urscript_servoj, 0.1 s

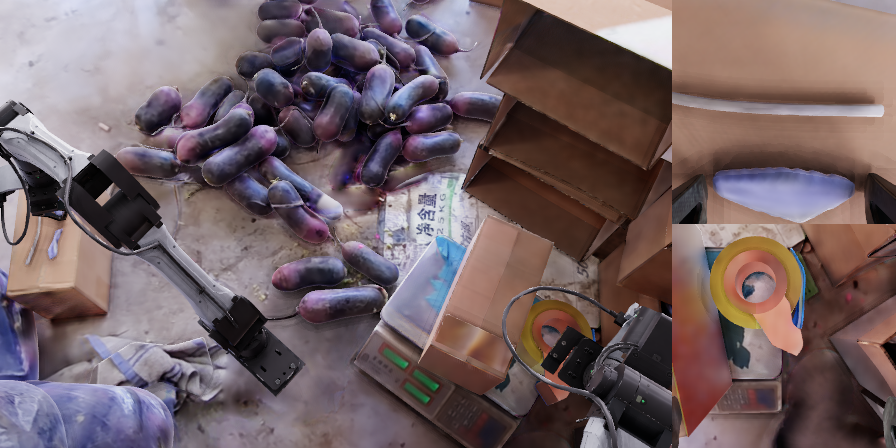R joints 8 75 86 -78 1 3, 275 -216 360, 39 3 -92, 8 -100 0, 98. L joints 95 131 120 -75 -6 -54, -57 710 190, -12 6 -99, 52 86 -1, 79. Camera -92 -48 1213, 32 28 -91, 66 -75 0
servoj([0.1397, 1.3145, 1.5080, -1.3587, 0.0231, 0.0489]) # right
rq_move(2) # right
servoj([1.6538, 2.2935, 2.0989, -1.3054, -0.1125, -0.9420]) # left
rq_move(51) # left

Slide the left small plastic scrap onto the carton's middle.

rq_move(0) # right
servoj([1.6545, 2.2896, 2.1788, -1.3927, -0.1121, -0.9415]) # left
rq_move(48) # left
